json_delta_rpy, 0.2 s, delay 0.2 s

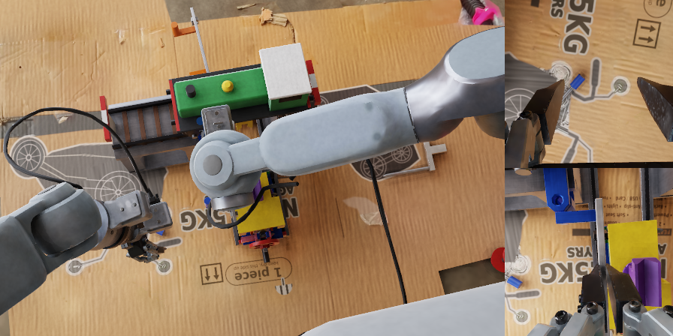R 395 48 165, 22 -1 -98, -5 -100 0, 6. L 320 194 142, 4 -29 -96, -99 -10 -1, 63. Camera 110 65 1206, 26 -6 -96, -22 -98 0

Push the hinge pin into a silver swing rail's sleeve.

{"right": {"grip": 0.00}, "left": {"position": {"x": 0.8, "y": 0.2, "z": -13.0}, "rotation": {"roll": 4.9, "pitch": -1.5, "yaw": -5.8}, "grip": 0.61}}
